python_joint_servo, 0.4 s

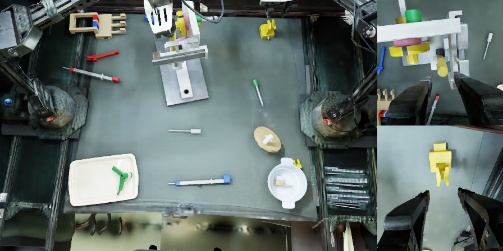R joints -61 9 9 0 71 20, 336 -271 127, 1 0 -100, 18 -98 1, 39. L joints 22 5 -22 -3 90 10, 149 67 308, 4 -26 -96, -98 -18 0, 29. Camera -303 -5 972, 27 2 -96, 4 -100 -1
right.servo_j([-1.058, 0.150, 0.151, -0.001, 1.242, 0.343])
right.gripper.move(0.039)
left.servo_j([0.384, 0.090, -0.380, -0.060, 1.571, 0.175])
left.gripper.move(0.029)

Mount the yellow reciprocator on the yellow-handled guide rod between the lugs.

right.gripper.move(0.040)
left.servo_j([0.383, 0.080, -0.319, -0.059, 1.518, 0.176])
left.gripper.move(0.028)
